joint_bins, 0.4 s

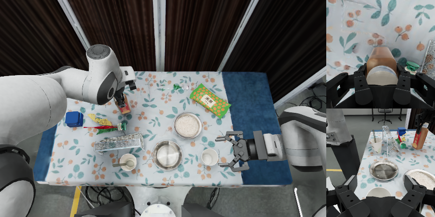R joints -9 4 -26 -150 48 98 156, 312 -255 169, -3 90 -44, 100 3 -1, 85. L joints 0 17 -9 -126 5 143 11, 549 154 117, 0 0 -100, -94 -35 0, 47. Camera 186 -40 880, 39 0 -92, 2 -100 1

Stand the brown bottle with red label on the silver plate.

128 128 128 127 128 128 128 255 129 115 126 129 124 114 131 20
